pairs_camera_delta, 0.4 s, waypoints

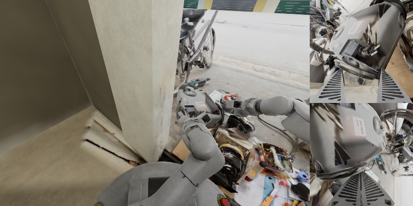R 421 26 779, -15 4 99, 14 -99 6, 0. L 179 105 737, 11 -3 99, 56 83 -4, 104. Base. Camera 848, -1 -76 -65

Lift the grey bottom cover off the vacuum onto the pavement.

R: position x=-11 y=-5 z=+16 rotation rx=-0.7 ry=-1.5 rz=-2.2 | L: position x=+11 y=+0 z=+6 rotation rx=-0.1 ry=+0.7 rz=-1.5 grip=-2 | base forward=+0 left=+0 turn_left=+0.0
